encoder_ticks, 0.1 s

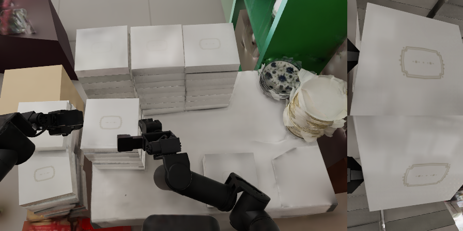R joints -41 -2 65 -104 58 62 59, 488 144 251, 65 42 -64, 71 -2 71, 0. L joints -96 85 -102 -106 24 15 -49, 474 370 252, 37 -36 -85, -93 -15 -34, 0. Camera 43 5 1232, 44 3 -90, 5 -100 -1
1576,2024,2790,864,2713,2750,2722,0,961,3010,885,841,2324,2218,1485,0

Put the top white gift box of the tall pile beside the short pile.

1544,2020,2819,852,2666,2778,2704,0,957,3003,891,828,2328,2224,1480,0
